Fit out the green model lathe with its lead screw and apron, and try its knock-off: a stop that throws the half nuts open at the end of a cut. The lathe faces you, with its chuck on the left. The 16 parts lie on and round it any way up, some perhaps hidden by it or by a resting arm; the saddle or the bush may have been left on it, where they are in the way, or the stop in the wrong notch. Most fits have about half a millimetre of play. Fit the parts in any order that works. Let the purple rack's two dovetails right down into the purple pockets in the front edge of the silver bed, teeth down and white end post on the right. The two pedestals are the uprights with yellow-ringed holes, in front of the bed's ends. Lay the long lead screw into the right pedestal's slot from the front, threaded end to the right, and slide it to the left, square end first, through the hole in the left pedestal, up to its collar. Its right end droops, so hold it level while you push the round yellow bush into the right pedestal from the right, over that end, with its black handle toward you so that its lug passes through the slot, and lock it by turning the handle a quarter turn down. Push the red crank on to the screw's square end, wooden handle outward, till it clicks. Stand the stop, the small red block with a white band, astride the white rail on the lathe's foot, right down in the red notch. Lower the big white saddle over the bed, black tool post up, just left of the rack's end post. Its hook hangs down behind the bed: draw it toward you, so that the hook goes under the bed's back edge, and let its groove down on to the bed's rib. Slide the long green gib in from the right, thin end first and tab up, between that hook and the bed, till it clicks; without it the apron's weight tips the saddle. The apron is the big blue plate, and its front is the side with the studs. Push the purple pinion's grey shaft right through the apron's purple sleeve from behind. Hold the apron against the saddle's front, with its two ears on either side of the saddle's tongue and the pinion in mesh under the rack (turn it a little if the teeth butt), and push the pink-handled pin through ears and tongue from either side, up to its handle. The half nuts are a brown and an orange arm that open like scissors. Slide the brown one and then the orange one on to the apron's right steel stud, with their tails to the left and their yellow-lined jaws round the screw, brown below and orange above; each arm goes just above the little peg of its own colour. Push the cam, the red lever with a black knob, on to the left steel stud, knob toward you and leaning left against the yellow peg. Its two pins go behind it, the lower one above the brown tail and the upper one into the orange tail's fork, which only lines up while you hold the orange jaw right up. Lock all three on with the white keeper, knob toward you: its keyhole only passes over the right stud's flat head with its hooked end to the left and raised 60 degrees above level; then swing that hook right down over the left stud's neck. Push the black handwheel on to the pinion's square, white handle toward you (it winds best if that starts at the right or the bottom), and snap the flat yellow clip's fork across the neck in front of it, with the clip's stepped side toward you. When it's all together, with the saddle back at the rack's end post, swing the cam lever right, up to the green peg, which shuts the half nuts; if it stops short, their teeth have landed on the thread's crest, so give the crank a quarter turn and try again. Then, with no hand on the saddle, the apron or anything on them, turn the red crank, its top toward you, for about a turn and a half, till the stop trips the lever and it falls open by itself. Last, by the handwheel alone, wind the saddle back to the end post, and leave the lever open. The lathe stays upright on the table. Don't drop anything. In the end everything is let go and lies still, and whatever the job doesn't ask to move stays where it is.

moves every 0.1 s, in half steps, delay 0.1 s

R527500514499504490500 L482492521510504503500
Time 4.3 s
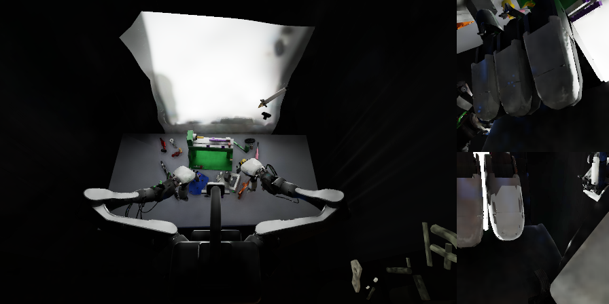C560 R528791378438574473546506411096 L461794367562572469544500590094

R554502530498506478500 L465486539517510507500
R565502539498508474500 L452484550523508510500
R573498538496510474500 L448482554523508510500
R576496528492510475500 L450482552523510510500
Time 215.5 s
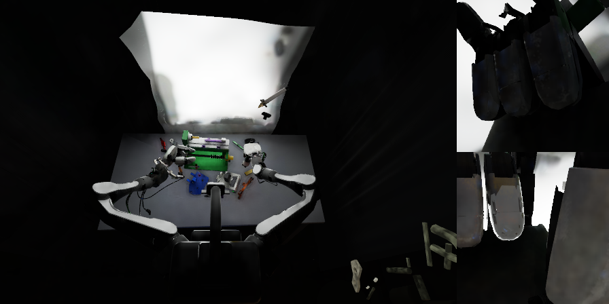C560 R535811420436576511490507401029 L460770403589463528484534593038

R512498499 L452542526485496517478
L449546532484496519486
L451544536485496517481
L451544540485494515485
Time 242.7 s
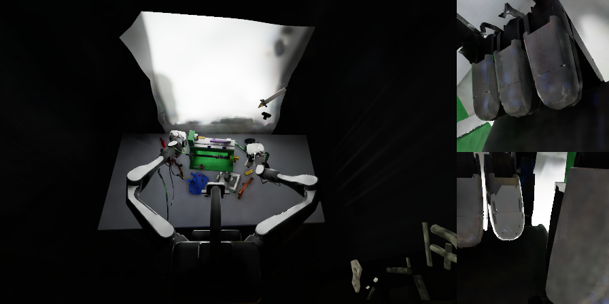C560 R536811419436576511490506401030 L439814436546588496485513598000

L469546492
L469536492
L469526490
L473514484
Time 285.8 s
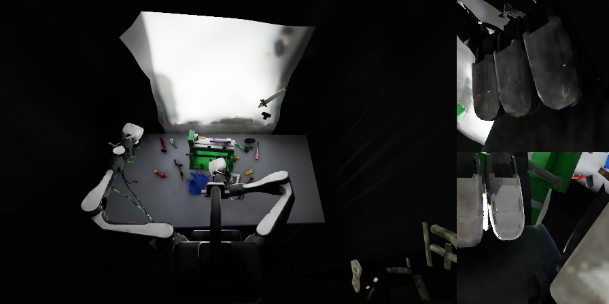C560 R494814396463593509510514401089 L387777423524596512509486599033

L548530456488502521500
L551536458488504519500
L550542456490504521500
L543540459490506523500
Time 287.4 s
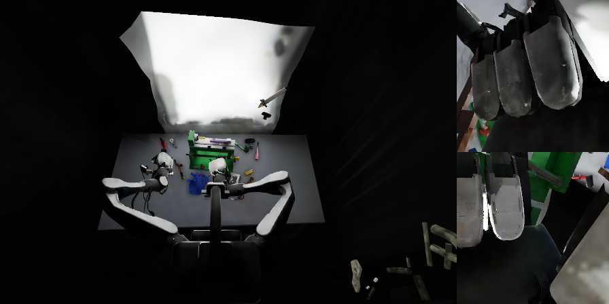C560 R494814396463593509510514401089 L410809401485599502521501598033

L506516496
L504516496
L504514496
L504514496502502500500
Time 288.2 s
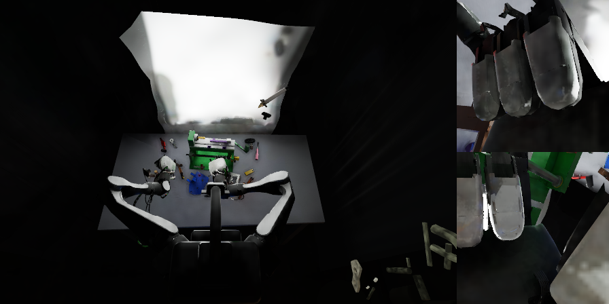C560 R494814396463593509510514401089 L412814399484599504523500597033

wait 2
L498518502
L500532502
L500538498
L502532498
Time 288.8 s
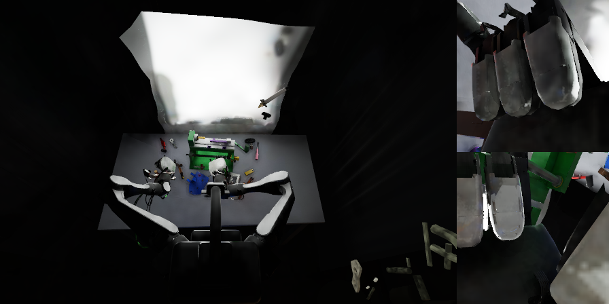C560 R494814396463593509510514401089 L412818400484599504523499597033

L500526500
L500520502
L500518502
L502516500
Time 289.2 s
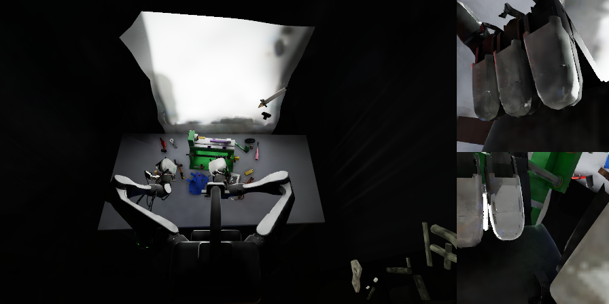C560 R494814396463593509510514401089 L412822400484599504523500597033

L500516500
L500516500
L500512500
L500506500
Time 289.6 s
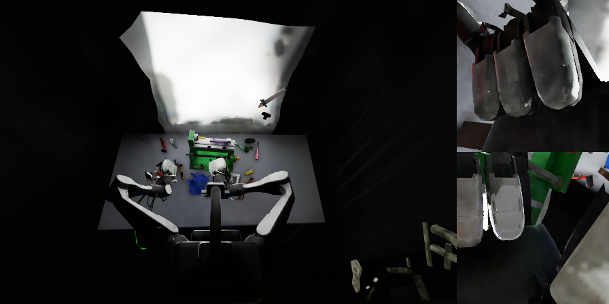C560 R494814396463593509510514401089 L412824400484598506524498597033

L500506496
L500506496
L500506496
L500506496
L500506496
L500506496
L500506498
L500506496
L500506496
L500506496
L500506496
L500506496
L500506496498500500464
L500506496498500500464
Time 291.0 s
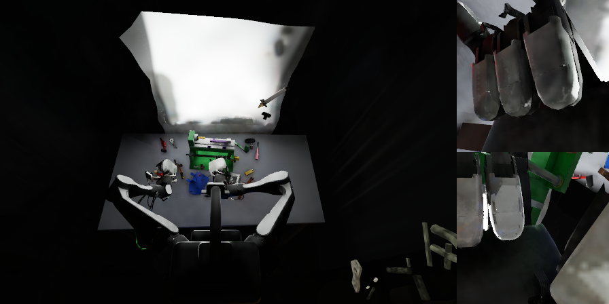C560 R494814396463593509510514401089 L411824400483598506523498597024

L502504498500500500479
L502502498500500498483
L502502498498502498483
L502502498498502500483
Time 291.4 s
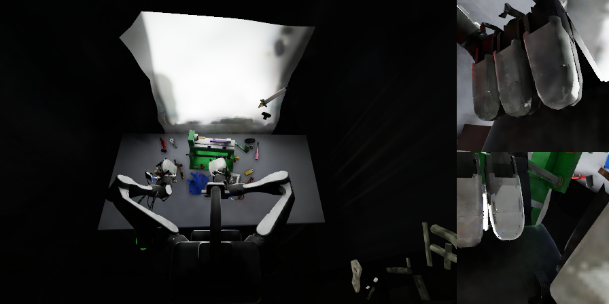C560 R494814396463593509510514401089 L411824400484598506524498597021

hold
hold
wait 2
L500476498
L500450498
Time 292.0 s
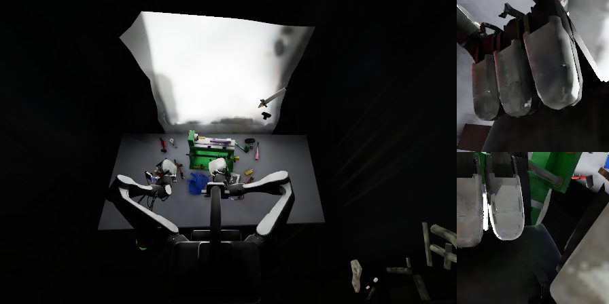C560 R494814396463593509510514401089 L412824400484599504524500597021

L478428502500496502490
L447412510501488508490
L425422504499480508490
L422436498498478504490
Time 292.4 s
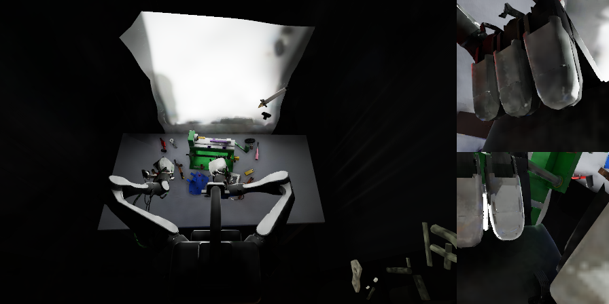C560 R494814396463593509510514401089 L405814398483598497517506598020

L426448494494480504490
L433454485488480495490
L437456479487478487490
L454466476487480483490
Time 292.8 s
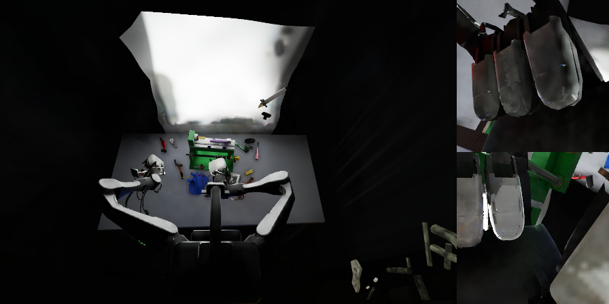C560 R494814396463593509510514401089 L395809392491598483504517598020

L471474480488482479490
L493482485488486473490
L507488490492490469490
L516490497494492469490
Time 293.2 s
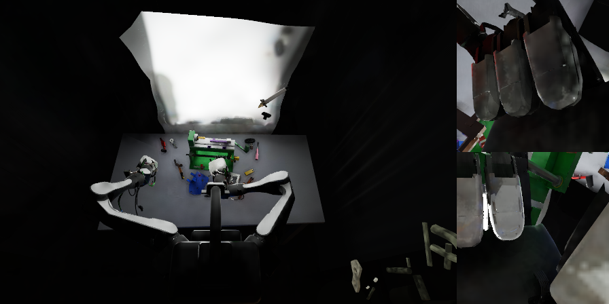C560 R494814396463593509510514401089 L396808387514595472499528596020

L518492499494494469490
L529492508499494468490
L533494513499496468490
L535494519499496468490
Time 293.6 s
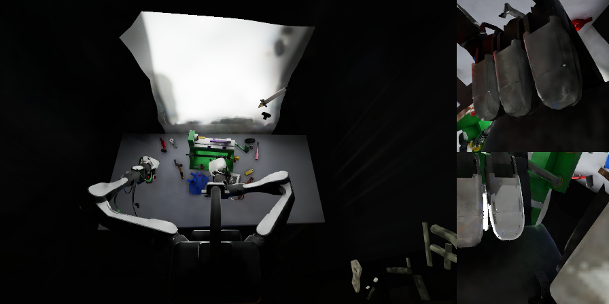C560 R494814396463593509510514401089 L405808386539587469504532595020

L534492523501498468490
L538492529502498468490
L539492535502498468490
L537492541504498468490
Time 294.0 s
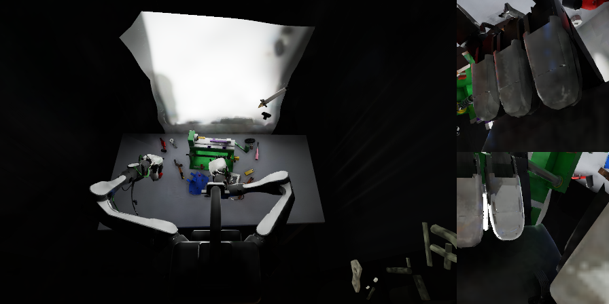C560 R494814396463593509510514401089 L415806391561573470510530595020

L537490545506498468490
L536490551509496467490
L536492555510496469490
L534496559510496469490
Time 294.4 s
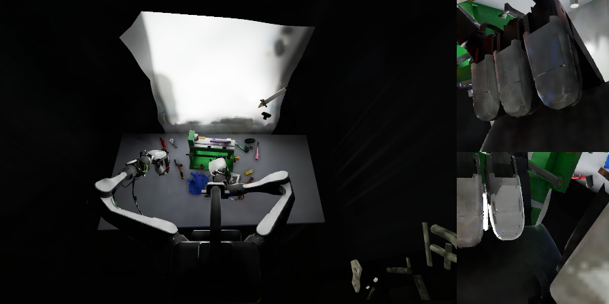C560 R494814396463593509510514401089 L425804400579556475515522596020

L533500563512496469490
L529506566514496471490
L527510568514496471490
L515510543509498485490
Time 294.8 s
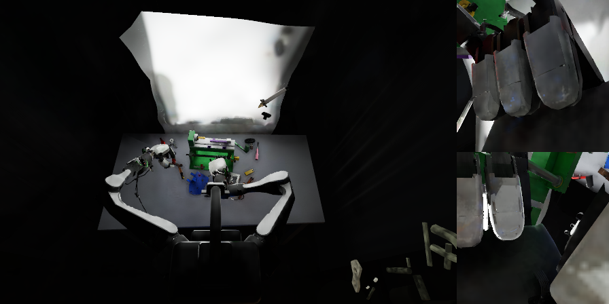C560 R494814396463593509510514401089 L433803412591536482516509598020

L511516541511496489490
L511516545513494485490
L511520545511494485490
L506518527506496494490
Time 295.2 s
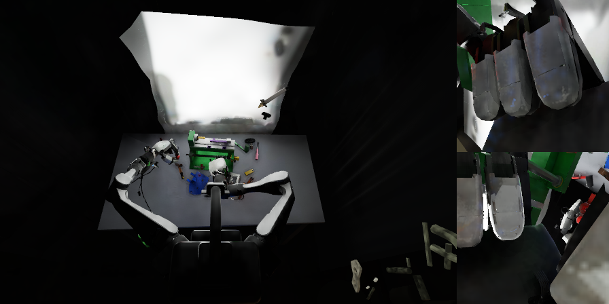C560 R494814396463593509510514401089 L437805420596526487513500599020

L504518520506496496490
L502516520506496494490
L498518522506496496490
L501518518506496498490
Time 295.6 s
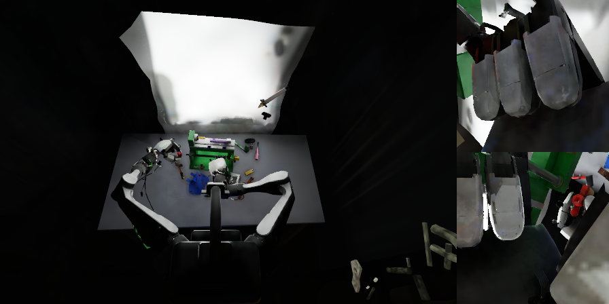C560 R494814396463593509510514401089 L439807424597521490511495599020

L501514516504496498490
L499512514504498498490
L497512514504498498490
L497512514504496498490
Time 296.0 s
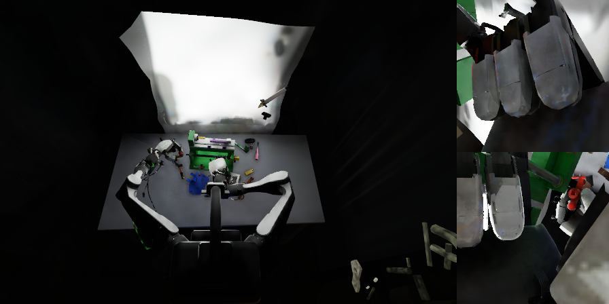C560 R494814396463593509510514401089 L440809426598517492509491599020

L497510512
L497508508
L494504506
L492502503
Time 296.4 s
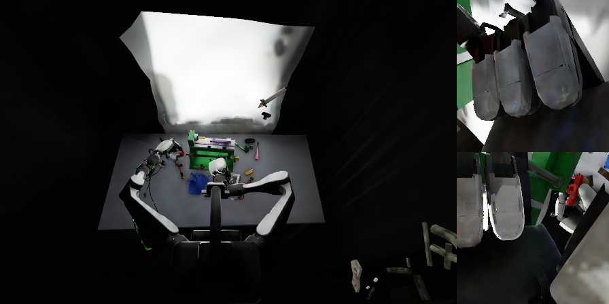C560 R494814396463593509510514401089 L441811427599516494508490599020

L492500503
L492500503
L492500503
L494502502
L494500502
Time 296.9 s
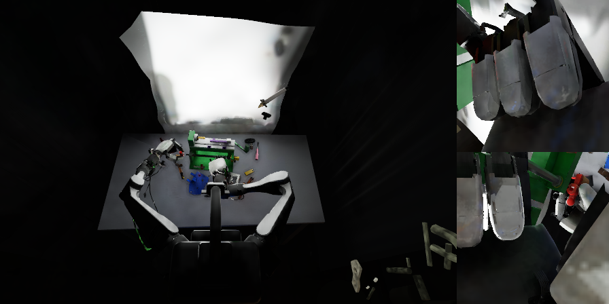C560 R494814396463593509510514401089 L440811427598516494508490599020

L496500502
hold
hold
hold
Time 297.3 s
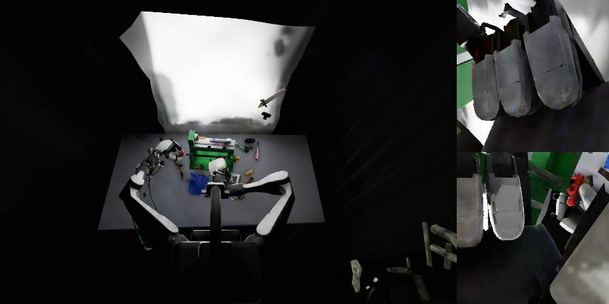C560 R494814396463593509510514401090 L440811427598517494508490599020

hold
L508500499502502498490
L512498499
L516498497502502496490
L518498497
L522498498502504496490
L520498498502504496490
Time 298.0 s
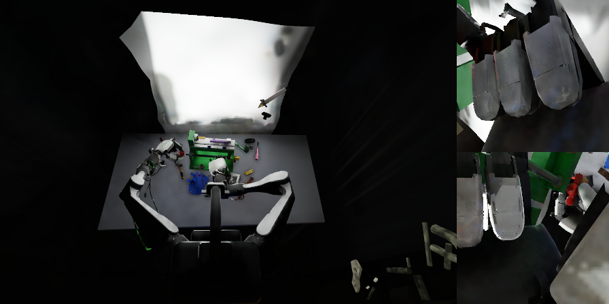C560 R494814396463593509510514401090 L442811427598517493509489599020

L512498499
L506498498
L504498500
hold
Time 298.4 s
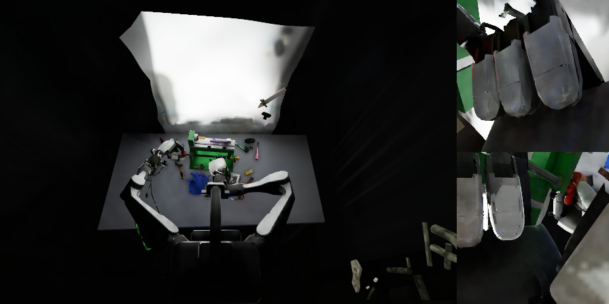C560 R494814396463593509510514401090 L443810427599515492510488599020

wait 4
L504500500
L506500498500502498490
L508500497502502496490
L506504496506502498490
L502502498508500499490
L500498500508500499490
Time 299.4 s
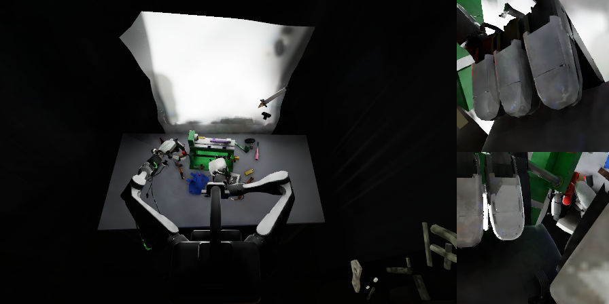C560 R494814396463593509510514401090 L445810427599515492511484598020

L500498500500500498490
L502500500494500500490
L502500500490500501490
L500498500486500501490
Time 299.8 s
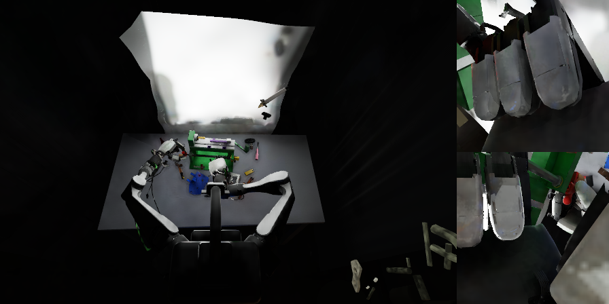C560 R494814396463593509510514401090 L445810427599514492510486598020

L500500502484500501490
L498500504486500503490
L498500504490498503490
L496498504492498501490
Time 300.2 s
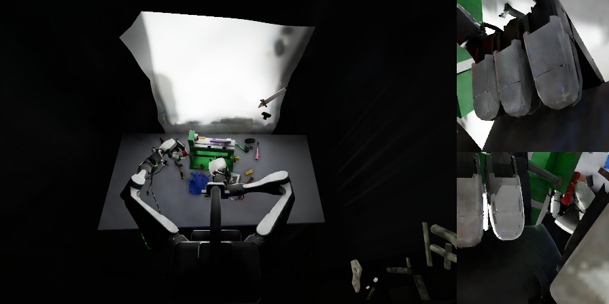C560 R494814396463593509510514401090 L445811427598515490511496599020

L502502500498500500490
L506504498506500498490
L504502496510500497490
L502502496512500497490
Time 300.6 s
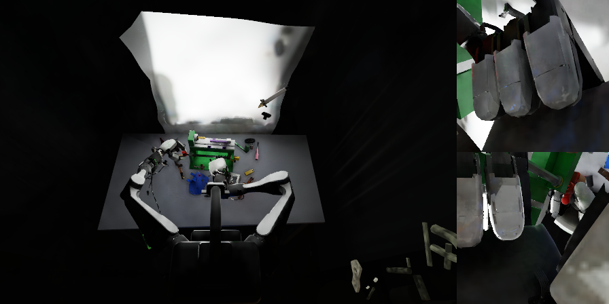C560 R494814396463593509510514401090 L445810427598515491511493599020

L502502498514500497490
L502502498516500497490
L504502496510500499490
L506502494
